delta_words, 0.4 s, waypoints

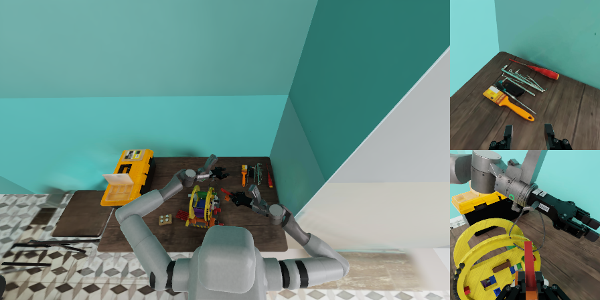R 26 913 422, -84 22 49, 53 16 83, 12. L -7 935 590, 80 44 40, 48 -9 -87, 40. Camera 1192, -1 77 64, 100 1 0

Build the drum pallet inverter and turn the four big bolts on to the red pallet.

R left 39 down 44 near 35 tipaway 6 ccw 17 tipright 6 close 12 L tipaway 0 open 1
